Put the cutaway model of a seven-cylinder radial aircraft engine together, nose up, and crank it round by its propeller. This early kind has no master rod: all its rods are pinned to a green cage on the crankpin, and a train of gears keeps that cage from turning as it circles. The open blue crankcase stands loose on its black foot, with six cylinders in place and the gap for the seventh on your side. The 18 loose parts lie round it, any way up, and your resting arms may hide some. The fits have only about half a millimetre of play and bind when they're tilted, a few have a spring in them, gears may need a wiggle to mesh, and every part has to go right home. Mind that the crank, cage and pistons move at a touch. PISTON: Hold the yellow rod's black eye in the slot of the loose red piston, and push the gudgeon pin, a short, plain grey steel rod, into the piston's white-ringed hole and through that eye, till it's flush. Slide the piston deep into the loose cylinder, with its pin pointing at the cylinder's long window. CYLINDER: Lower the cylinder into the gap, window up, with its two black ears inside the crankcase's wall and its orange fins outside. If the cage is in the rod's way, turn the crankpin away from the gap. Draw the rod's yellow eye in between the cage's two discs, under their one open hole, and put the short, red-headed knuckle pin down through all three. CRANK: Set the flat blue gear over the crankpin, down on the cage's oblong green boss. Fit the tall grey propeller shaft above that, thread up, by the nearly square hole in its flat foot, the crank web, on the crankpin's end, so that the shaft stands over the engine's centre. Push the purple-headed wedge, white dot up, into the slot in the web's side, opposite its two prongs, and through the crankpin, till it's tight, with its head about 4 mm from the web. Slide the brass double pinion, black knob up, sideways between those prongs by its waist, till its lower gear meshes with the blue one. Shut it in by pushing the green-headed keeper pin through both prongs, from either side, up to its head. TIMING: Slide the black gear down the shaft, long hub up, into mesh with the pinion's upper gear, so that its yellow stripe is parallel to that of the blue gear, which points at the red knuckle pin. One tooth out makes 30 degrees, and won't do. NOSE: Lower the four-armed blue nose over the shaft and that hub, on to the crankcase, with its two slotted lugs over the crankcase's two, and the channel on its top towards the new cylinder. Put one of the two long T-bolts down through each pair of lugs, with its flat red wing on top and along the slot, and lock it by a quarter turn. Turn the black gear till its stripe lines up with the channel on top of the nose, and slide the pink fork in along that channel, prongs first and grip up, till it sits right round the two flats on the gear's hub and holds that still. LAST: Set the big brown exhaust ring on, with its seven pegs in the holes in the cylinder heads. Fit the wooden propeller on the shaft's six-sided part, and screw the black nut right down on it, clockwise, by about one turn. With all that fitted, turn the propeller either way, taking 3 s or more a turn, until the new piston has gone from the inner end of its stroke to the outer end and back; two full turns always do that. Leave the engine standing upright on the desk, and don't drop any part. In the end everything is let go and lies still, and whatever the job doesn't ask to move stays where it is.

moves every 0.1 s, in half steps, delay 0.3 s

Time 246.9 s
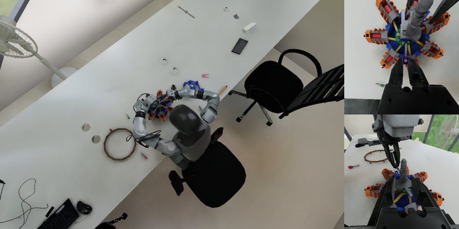C572 R477774363406525477476501597031e564752359 L463782353526593525570499429009e456721300

R490502502
R493500502
R493500502
R492500503
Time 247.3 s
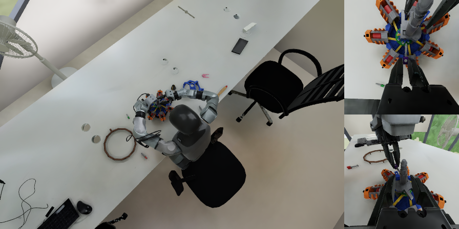C572 R475775362406525477476501597031e562752359 L463782353526593525570499429009e456721300

R490500502
R490502502
R490502502
R490502502
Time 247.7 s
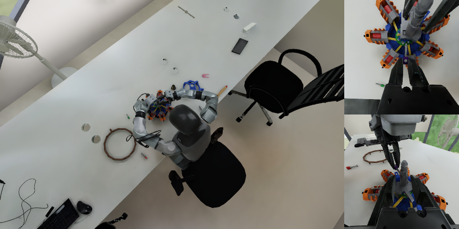C572 R474775362406525477476501597031e561753359 L463782353526593525570499429009e456721300

R490500502
R492500503
R494498503
R497498503
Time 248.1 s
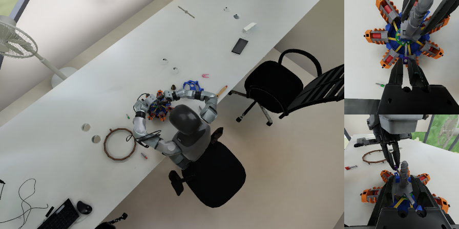C572 R473776362406526477476501597031e560753359 L463782353526593525570499429009e456721300

R497498503
R497496503
R497498503
hold
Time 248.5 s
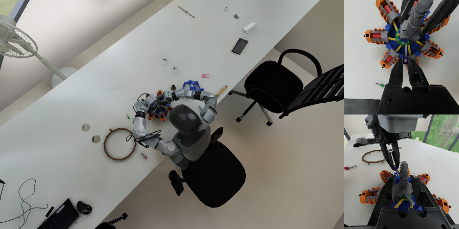C572 R472776362406526477476501597031e560753359 L463782353526593525570499429009e456721300

hold
hold
R499498499500500500469
R499498499500500500469
R500498500500500500482
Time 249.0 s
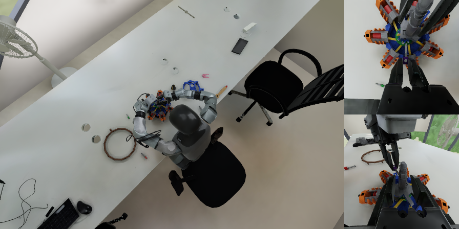C572 R472776362406526477477501597031e559753359 L463782353526593525570499429009e456721300

R500500500500500500484
R500500500500500500484
R500500500500500500484
hold
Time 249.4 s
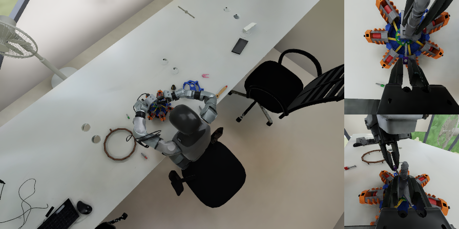C572 R472776362406526477476501597017e559753359 L463782353526593525570499429009e456721300

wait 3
L501508501501498499491
L503514506503496497491
L506518506501496496491
L504514504
L502512504503496497491
L502512504503494497491
L503514503503494497491
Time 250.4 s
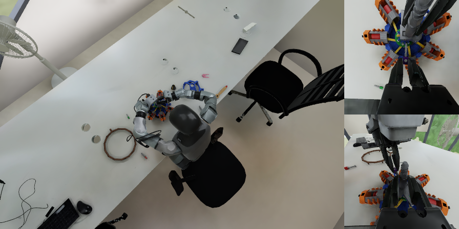C572 R472776362406526477476501597017e559753359 L464784354527593525571499430009e456722301

L503514503503496497491
L503514503
L504510501
L501504501
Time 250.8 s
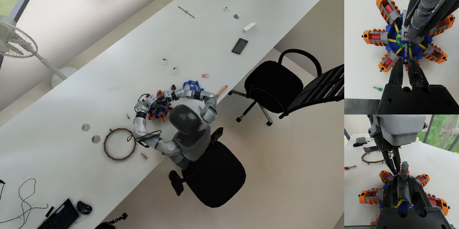C572 R472776362406526477476501597017e559753359 L464786355527592528573499432009e456724301

hold
hold
hold
hold
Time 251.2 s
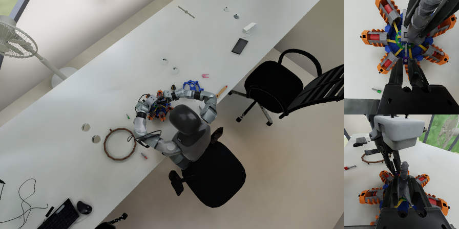C572 R472776362406526477476501597017e559753359 L465786355527592528573499432009e456724301

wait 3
L500502503500498497491
L503502503
L506502506
L510502507
L510502507
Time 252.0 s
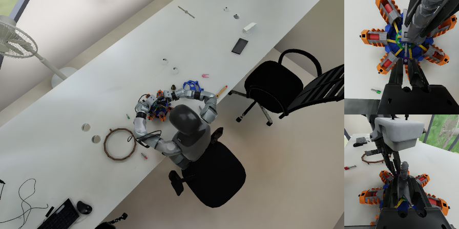C572 R472776362406526477476501597017e559753359 L464787355528592529574499433009e456725301

L509502508
L507500507
L510500510
L512500514
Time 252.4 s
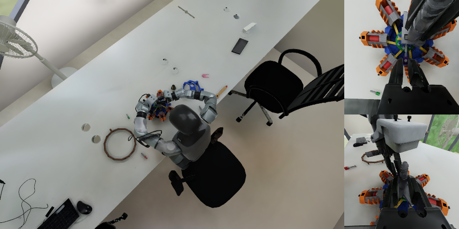C572 R472776362406526477476501597017e559753359 L465787356529592528574498433009e457725302

L500500500500500500491
hold
hold
hold
